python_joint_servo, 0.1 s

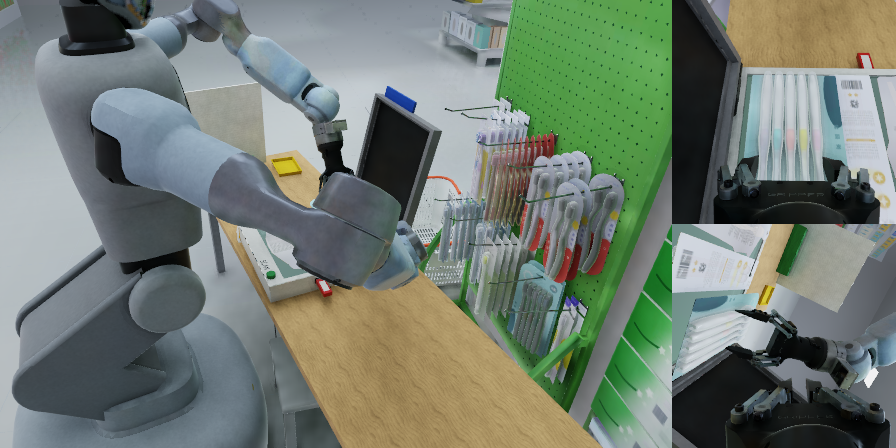R joints 20 31 -90 97 -55 6 45, 452 -36 667, 26 96 -8, -42 19 89, 15. L joints 140 51 -79 -84 -58 6 42, 491 90 534, -3 -53 -85, -100 6 0, 70. Camera -36 -909 1229, 38 75 -54, 89 -45 0
right.servo_j([0.353, 0.534, -1.579, 1.686, -0.958, 0.097, 0.789])
right.gripper.move(0.015)
left.servo_j([2.452, 0.888, -1.382, -1.458, -1.013, 0.108, 0.731])
left.gripper.move(0.070)

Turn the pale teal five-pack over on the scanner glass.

right.gripper.move(0.016)
left.servo_j([2.460, 0.881, -1.375, -1.455, -1.007, 0.100, 0.727])
left.gripper.move(0.029)
